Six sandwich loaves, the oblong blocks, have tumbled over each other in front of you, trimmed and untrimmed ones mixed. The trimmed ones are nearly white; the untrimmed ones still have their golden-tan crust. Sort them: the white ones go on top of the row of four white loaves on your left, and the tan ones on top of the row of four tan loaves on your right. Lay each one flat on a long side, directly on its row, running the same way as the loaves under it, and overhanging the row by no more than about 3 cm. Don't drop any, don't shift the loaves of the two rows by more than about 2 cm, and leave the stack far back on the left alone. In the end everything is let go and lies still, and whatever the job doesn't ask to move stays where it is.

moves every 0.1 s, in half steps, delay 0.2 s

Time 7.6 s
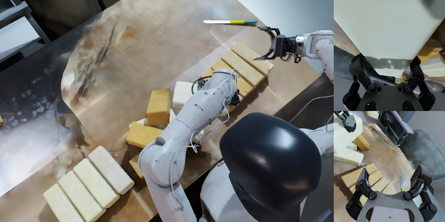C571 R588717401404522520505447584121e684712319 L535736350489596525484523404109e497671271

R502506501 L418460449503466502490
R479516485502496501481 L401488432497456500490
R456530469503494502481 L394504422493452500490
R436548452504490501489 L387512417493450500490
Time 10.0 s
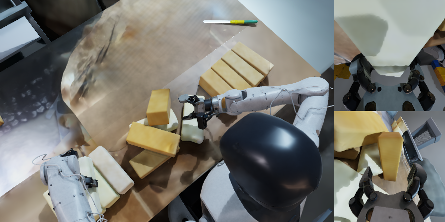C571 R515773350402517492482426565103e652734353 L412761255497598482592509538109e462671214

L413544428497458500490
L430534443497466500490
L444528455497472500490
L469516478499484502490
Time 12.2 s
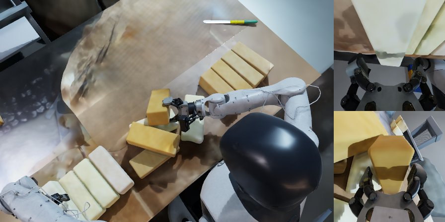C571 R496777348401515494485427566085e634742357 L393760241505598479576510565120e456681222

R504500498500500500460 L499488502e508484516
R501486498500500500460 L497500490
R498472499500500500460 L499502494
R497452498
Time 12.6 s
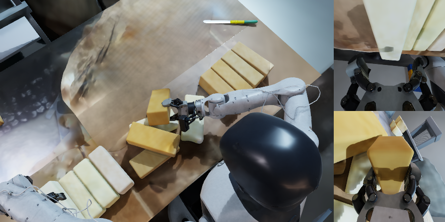C571 R496776349401516494484427567081e635742357 L393757242504598480576510565120e458679223

R494434498
R494426498 Le506492516
R496426499 Le508490520
R496452499 L497498493
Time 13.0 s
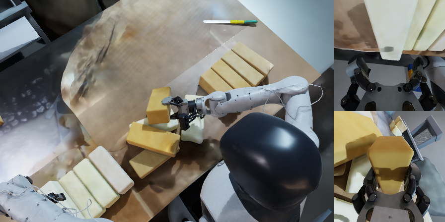C571 R496768348402516494484428567081e636740358 L393757242504598481576509565120e458678224

R496474499
R497490498
R498490496
R500490497
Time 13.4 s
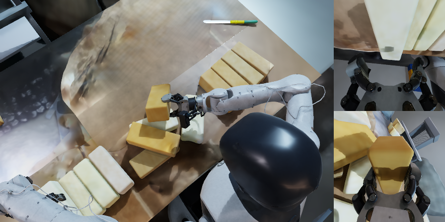C571 R496763349401516494485427567081e636738358 L393757241504598480576510565120e458678225

R498490496
R498492499
R498494499
R498496499
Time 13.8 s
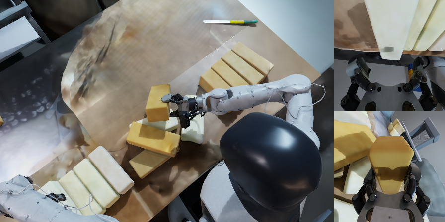C571 R496762349401515494485427567081e636738358 L393757241504598480576510565120e458677226

hold
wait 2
R525494513505492493490
R547492526511486488490
R573486552519486484490
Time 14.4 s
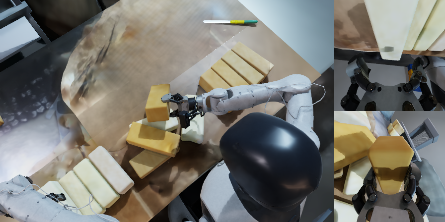C571 R499762349402518489479426564081e640734358 L393757241504598480576510565120e459677226

R587484557522482479490
R602480570526478477490
R613478576527476475490
R617482584529478474490
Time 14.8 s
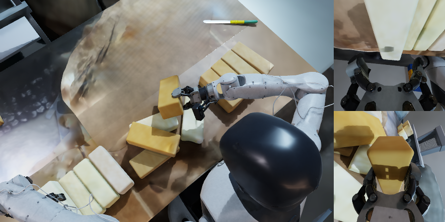C571 R515760356409534478460422548081e649727356 L393757241504598480576510565120e459677226

R617482581527476475490
R615488580527476475490
R617494581527478475490
R616498578527476475490
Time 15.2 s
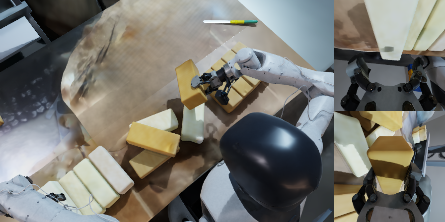C571 R540758371423556469437425520081e657721352 L393757241504598480576510565120e459677226

R617502576527476473490
R617500576526476474490
R616500575526476474490
R615504572526476474490
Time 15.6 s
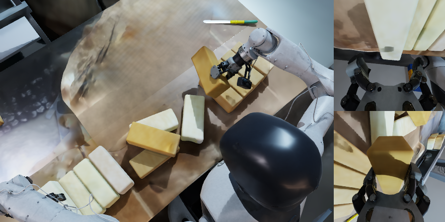C571 R565758385443576468422438490081e658716351 L393757241504598480576510565120e459677226

R612504570526476474490
R635508579532472469490e495384487
R664510597538468463490e493390483
R684516607542468461490e497412480
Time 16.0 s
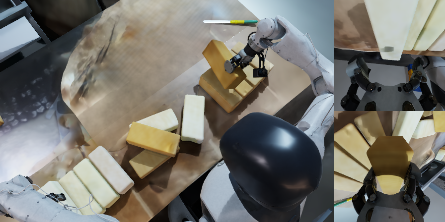C571 R584761397463589472418455464081e657706351 L393757241504598480576510565120e459677226

R687516606541470460490e504442481
R646516585532478469490
R600518559523480477490
R575520543517484483490
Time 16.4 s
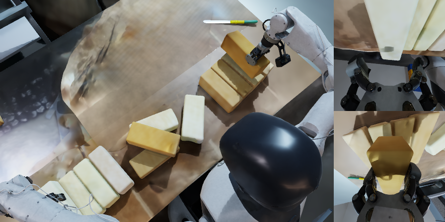C571 R616764415491599492423488437081e657696349 L393757241504598480576510565120e459677226

R563518535514490488490e499480494
R534510522508496496490e496478495
R517498510
R502500504
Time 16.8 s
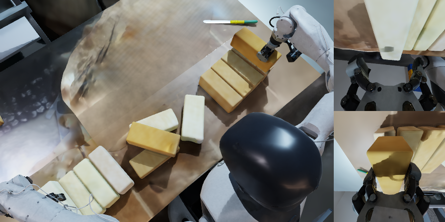C571 R626767420499600499428498431081e658695348 L393757241504598480576510565120e459677226

hold
hold
hold
hold
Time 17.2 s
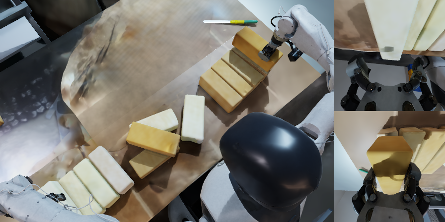C571 R626767421499600499428499431081e658694348 L393757241504598480576510565120e459677226

hold
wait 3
R501510498
R502522497501502498490
R502528494e494484498
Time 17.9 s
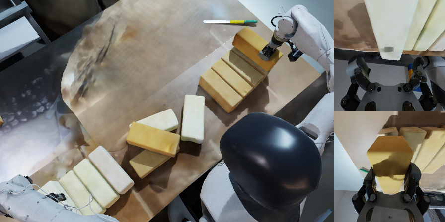C571 R626768421498600500427499432081e658693348 L393757241504598480576510565120e459677226

R500528493500500497490e488476499
R505520496
R503522495
R503514495500500497520
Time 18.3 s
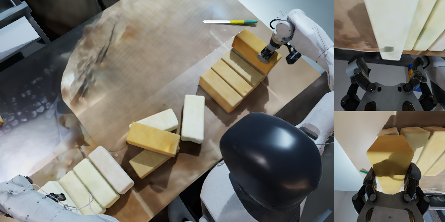C571 R626772421500600501426500432081e657692348 L393757241504598480576510565120e459677226

R503508495500500497520e493486500
R501506496500500500517e493486500
R502502497
R501504496
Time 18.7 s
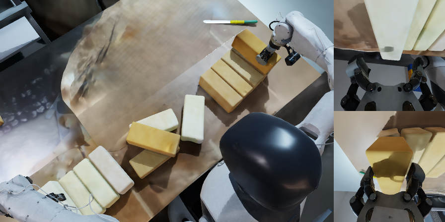C571 R626774420500600501426501433099e656691348 L393757241504598480576510565120e459677226

R501502496
R502504497
R501484498
R498462499
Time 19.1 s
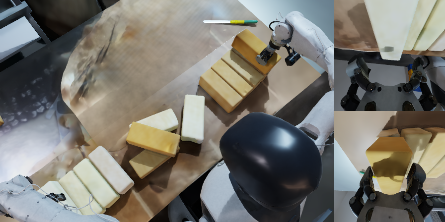C571 R627774420500600501426501433100e656689347 L393757241504598480576510565120e459677226

R481442492502498501500
R468436482e486448482
R442444464503494502500e480436476
R430452450503490500500
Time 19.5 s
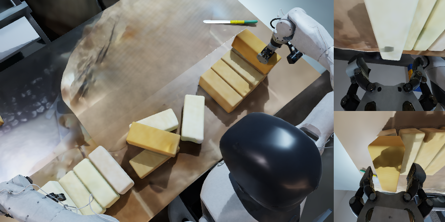C571 R623765417499600500427500432100e656686345 L393757241504598480576510565120e459677226

R410468433502488504521
R396478426504488505521
R388484423502488504512e466448478
R388484423503486502500e454444482
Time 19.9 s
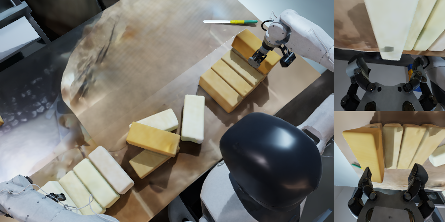C571 R602757403496600502432499427119e651674340 L393757241504598480576510565120e459677226

R397490424504486501500
R395496420503488502500
R392502421502488501500
R391504422500486503500
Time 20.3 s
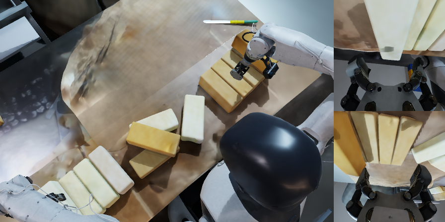C571 R579755387494600505438500422119e643667339 L393757241504598480576510565120e459677226

R392508421502486504500
R392508421503486502500
R393508419502486501500
R392510421503486502500
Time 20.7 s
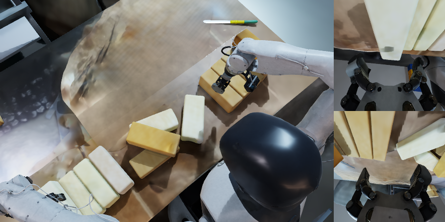C571 R559756374491599506444500417119e632663339 L393757241504598480576510565120e459677226

R392510421503488502500
R392510421502488501500
R390510424503486502500
R390514424502486504500
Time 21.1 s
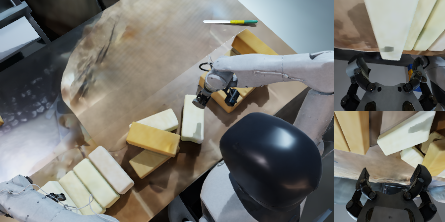C571 R537757357489599507451500413119e615661339 L393757241504598480576510565120e459677226

R391518422502488504500
R393522423503488502500
R394526422503488502500
R391528422502488504500
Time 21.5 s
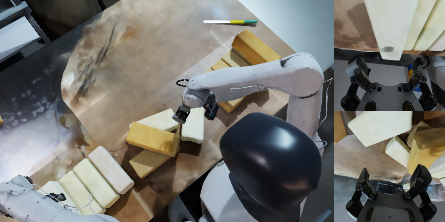C571 R514760342486599508459501409119e595663336 L393757241504598480576510565120e459677226

R396528426502488504500
R401526429502490504500
R415522440500492503500
R430518450502494501500
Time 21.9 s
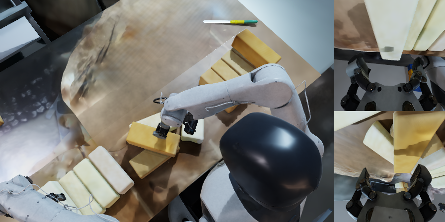C571 R490766325482598508468502405119e575670329 L393757241504598480576510565120e459677226

R461510475
R489504492
hold
hold
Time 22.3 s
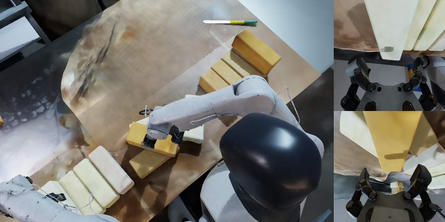C571 R484768320481598508470502405119e568674325 L393757241504598480576510565120e459677226

hold
R499518502500500500500
R497534498497500500500
R495544497
R494544498
R496540499e488536521
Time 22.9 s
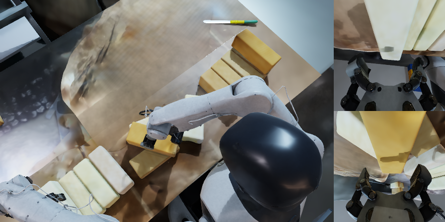C571 R483773320481598507469501405119e567677326 L393757241504598480576510565120e459677226

R496534499e491536523
R493532495
R493532500
R494528501
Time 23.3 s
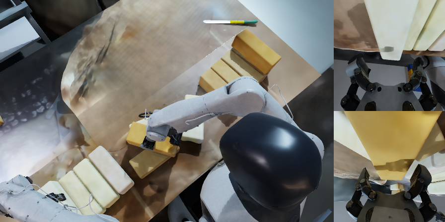C571 R482780320481598507470501405119e564683329 L393757241504598480576510565120e459677226

R496526499
R498514499498498499460e498520513
R500504500498498499460e503516517
R500498500497502500460
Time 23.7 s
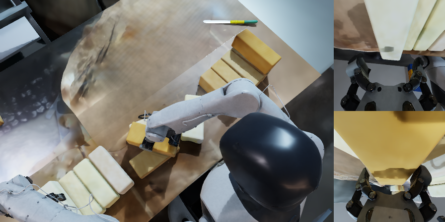C571 R481785320482598507471501404107e563686330 L393757241504598480576510565120e459677226

R500496500499502502460
R500484500500500500460
R500470500500500500460
R494452501
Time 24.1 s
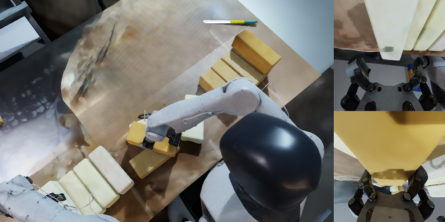C571 R482784320482598506470500405106e564687331 L393757241504598480576510565120e459677226

R494442501e514480505
R494440501e515480503
R493440500
R494462501
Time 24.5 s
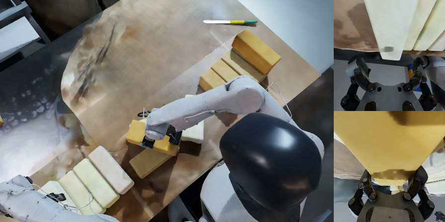C571 R482775320483598506470500405106e565684331 L393757241504598480576510565120e459677226

R494482501
R497494500
R497494500
R497496500
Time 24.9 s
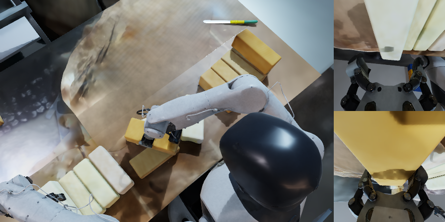C571 R481770320482598506470500405106e566681331 L393757241504598480576510565120e459677226

R497496500
R497496500
R497496500
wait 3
R522500518500502500490 L525504520502504501500
R542500535500506500490 L549510538504508501500
R564502555500510500490 L574510555506512499500
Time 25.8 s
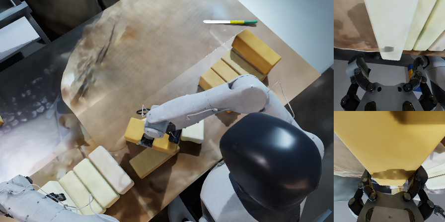C571 R482770321481598506470500405106e569680333 L394758243503598480576511564120e460675226

R577502565500510500490 L585512563506514499500
R592504578500512497490 L598514572506518499500
R600502584501512498490 L603516576507518500500
R604502589501514498490 L605514580507518500500
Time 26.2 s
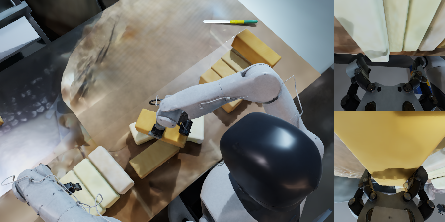C571 R497770334482598507463499407106e582677341 L411761256501599484582508557120e466666225

R603502586498514499490 L605514577507518500500
R602504588498512499490 L605516580508518499500
R603504586500512500490 L605516577507518497500e510492507
R604502584500514500490e592490509 L604518579506518499500e505498511
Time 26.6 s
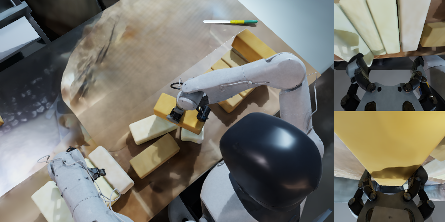C571 R520771355483598508453499411106e603674349 L434765274499600490588505546120e472660228

R603502583498514499490e588492504 L606518583508518499500
R602500588501514498490 L608520579507518500500
R603502586501516498490 L606520575507518500500
R603502586498516499490 L606520575506518499500e504510540
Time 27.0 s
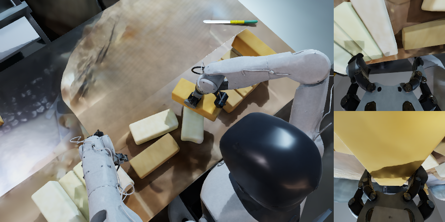C571 R539771371484598510446499416106e619674351 L452768288498600496593504537120e474659232

R603502586498514499490 L605520577506518499500e500518544
R602502588500514500490 L608520579508518499500
R600502586500514500490 L607522577507518500500
R602502588500516500490 L606522575506518499500
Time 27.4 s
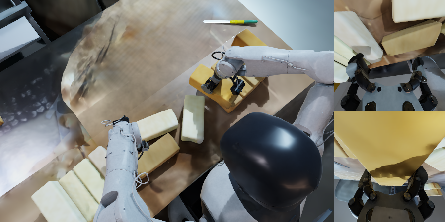C571 R560771388485598511439499421106e635677350 L473772305497600501596502526120e476661242

R602500588500516500490 L605520577506518499500e515530565
R594500579500514500490 L604520579507518500500e516534563
R584500572500512500490 L608520579508518499500
R569502559500510497490 L606520578508516499500
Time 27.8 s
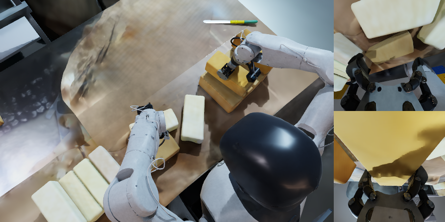C571 R582771407486598512431499428106e646681349 L496776322497600507599502513120e483666257

R558502549500510497490 L604520579507516500500
R531502525 L604520579507516500500
R511504508 L605518580507516500500e542554562
L600518576506516499500e538560557
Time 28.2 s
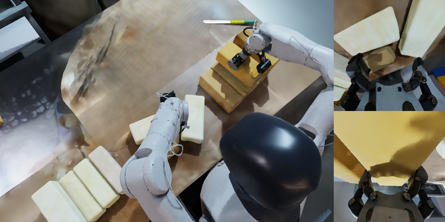C571 R591771415487598512427499432106e648684349 L517780339497599513600502501120e492674271

L600518569505516496500
L581516558507512497500
L567512550506510499500
L535506527e514532518
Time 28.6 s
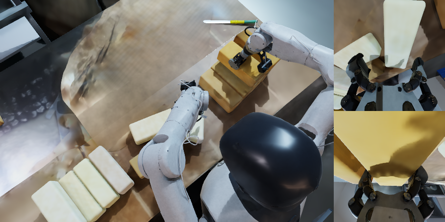C571 R591772415487598512427499432106e648684349 L534783352500598517600502491120e500683280

L514502508e495518507
hold
hold
hold
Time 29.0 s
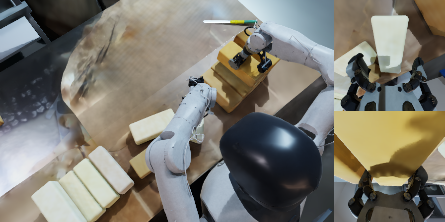C571 R591772415487598512427499431106e648684349 L537784354500598518599502489120e503687282

hold
R501510498 L498518499
R502522497 L498538499
R505530496 L496550499
R508532496 L497550500e487548511
R504526498 L499544504e486550510
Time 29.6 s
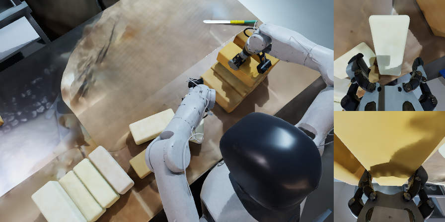C571 R591775415487598512428499431106e648685350 L537790354500598518599502490120e502690283

R504522498 L509540501
R501512496502500501515 L505534503
R499506494502502501515 L502534504
R500482497500502500512 L499530504
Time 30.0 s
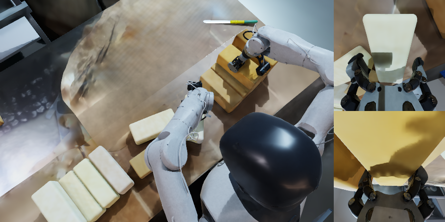C571 R591779414487598512428499431108e648685350 L538798355500598518599501490120e501698285

R502466497 L500528503e493536503
R501442498 L499516502500500500460e487530501
R504428498 L504504498498498496460
R504426501 L506498499500500497460
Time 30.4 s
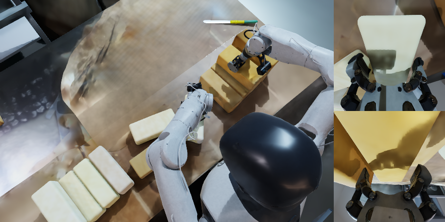C571 R591772413487598512427499432120e649684348 L537803356499598518599502490110e501703286

R503430502 L504496498500500497460
R502460501 L503482500501500498460
R499488502 L502470501
R502504497 L501452506e486488495
